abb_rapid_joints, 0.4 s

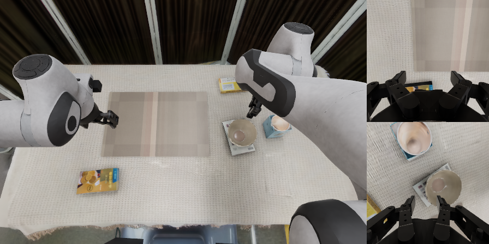R joints 3 26 -5 -105 6 119 57, 586 -253 137, -22 7 -97, -93 29 23, 42. L joints 2 -2 0 -139 0 136 -45, 481 272 193, 0 0 -100, 4 -100 0, 85. Camera 260 -22 842, 35 2 -94, 5 -100 -1
T_ROB_R: MoveAbsJ [2.7,26.4,-4.7,-105.1,6.2,118.6,57.3], vmax, fine, tool0;
T_ROB_R: g_MoveTo 42.2;
T_ROB_L: MoveAbsJ [2.1,-2.2,0.3,-138.7,0.1,136.3,-44.9], vmax, fine, tool0;
T_ROB_L: g_MoveTo 84.9;

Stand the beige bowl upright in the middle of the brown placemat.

T_ROB_R: MoveAbsJ [2.6,26.9,-4.6,-106.0,6.3,119.8,57.2], vmax, fine, tool0;
T_ROB_R: g_MoveTo 42.6;
T_ROB_L: MoveAbsJ [2.2,-2.4,0.4,-138.9,-0.2,136.3,-44.6], vmax, fine, tool0;
T_ROB_L: g_MoveTo 85.0;
